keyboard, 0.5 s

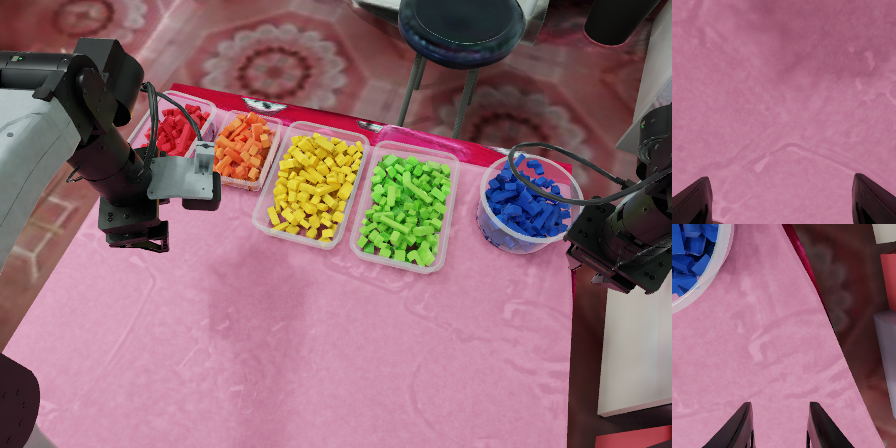R 312 544 215, 5 100 5, 76 -1 -65, 28. L -226 541 278, 8 100 0, 16 -2 -99, 69. Camera 702, 0 89 45, 100 0 0

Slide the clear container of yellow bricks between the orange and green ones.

esc
